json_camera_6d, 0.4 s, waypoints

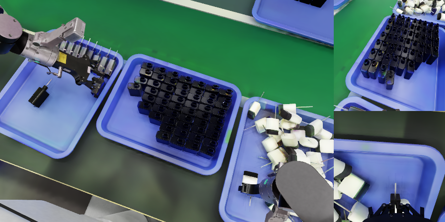R 236 228 686, -1 34 94, -97 -24 8, 2. L -201 -101 731, 67 28 69, 2 92 -39, 18. Camera 763, 0 -35 -94
{"right": {"position": [0.236, 0.228, 0.686], "rotation": [-0.258, 0.906, -0.335, -0.966, -0.245, 0.082], "gripper": 0.002}, "left": {"position": [-0.201, -0.101, 0.731], "rotation": [0.743, -0.270, -0.613, 0.016, 0.922, -0.388], "gripper": 0.018}}

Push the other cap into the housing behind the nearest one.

{"right": {"position": [0.236, 0.235, 0.693], "rotation": [-0.260, 0.905, -0.336, -0.966, -0.246, 0.084], "gripper": 0.000}, "left": {"position": [-0.192, -0.102, 0.731], "rotation": [0.722, -0.235, -0.651, -0.036, 0.927, -0.374], "gripper": 0.017}}
